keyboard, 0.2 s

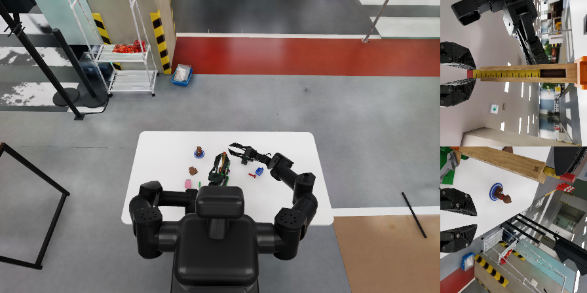R 71 1261 804, -79 32 53, 36 -47 81, 17. L 31 1151 688, 30 -25 92, -95 -1 31, 15. Camera 1384, 1 84 54, 100 -1 0

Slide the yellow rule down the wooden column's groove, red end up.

R> x1 L> f5 x15
